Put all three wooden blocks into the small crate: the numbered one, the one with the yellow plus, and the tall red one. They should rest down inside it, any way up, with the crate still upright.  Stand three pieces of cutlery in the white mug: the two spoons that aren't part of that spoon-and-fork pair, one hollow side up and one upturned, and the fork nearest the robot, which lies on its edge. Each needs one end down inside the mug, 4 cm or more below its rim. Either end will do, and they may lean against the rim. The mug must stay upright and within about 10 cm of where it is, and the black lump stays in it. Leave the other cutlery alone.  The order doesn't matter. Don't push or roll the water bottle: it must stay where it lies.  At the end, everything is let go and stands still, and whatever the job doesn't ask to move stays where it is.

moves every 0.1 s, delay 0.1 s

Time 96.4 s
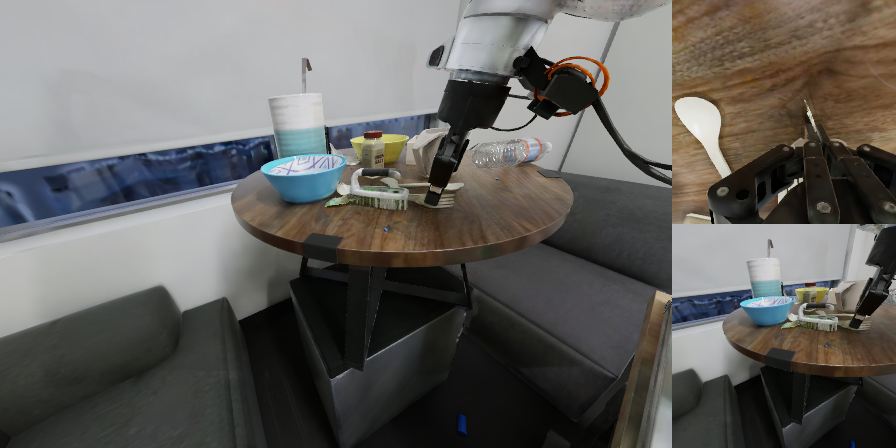C527 R541540341482598511449500414003e642433267

R508482499
R510471498498501500496
R511463498497502499496
R509456498492507497496
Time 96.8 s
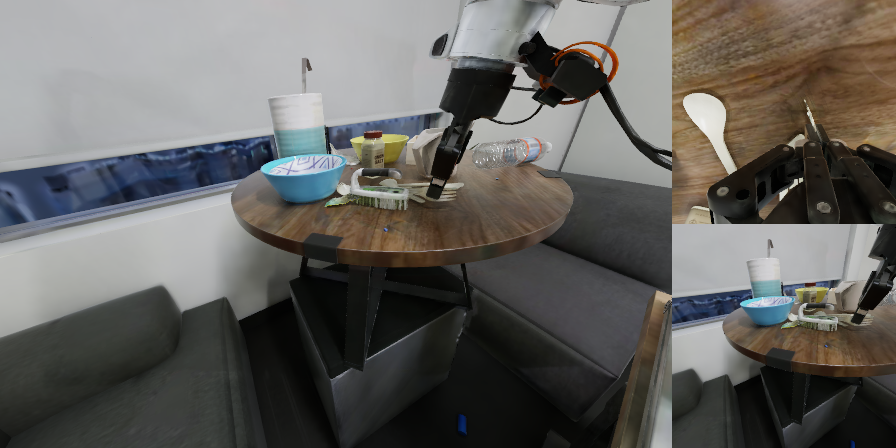C527 R542534341482598510448500415003e644434265

R507453498488512494496
R506453502484518493496
R505454507482521492496
R505458513480522491496
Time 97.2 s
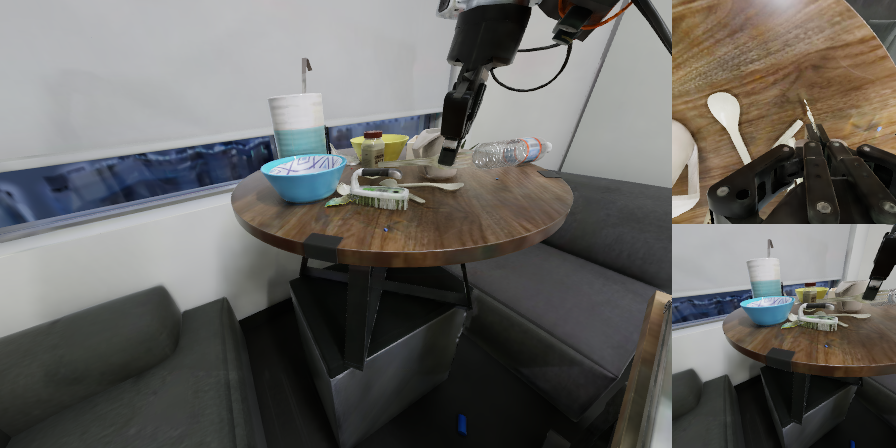C527 R545520340488599501438493422003e644434265

R504462518479522490496
R503464522479522490496
R503465525479523489496
R503466526479523489496
